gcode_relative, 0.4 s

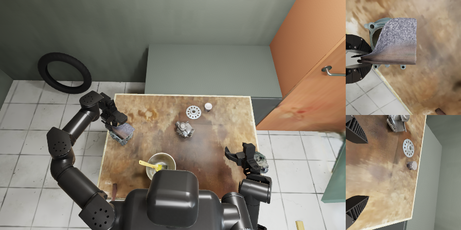R 368 -341 146, 79 20 -58, 25 -97 0, 94. L 466 372 118, -24 9 -97, -79 56 25, 20. Camera 23 3 1242, 43 0 -90, 2 -100 1

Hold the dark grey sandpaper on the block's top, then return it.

T2 G91 G1 X1.1 Y4.0 Z-9.1 A-0.1 B-0.1 C0.0 S4.9
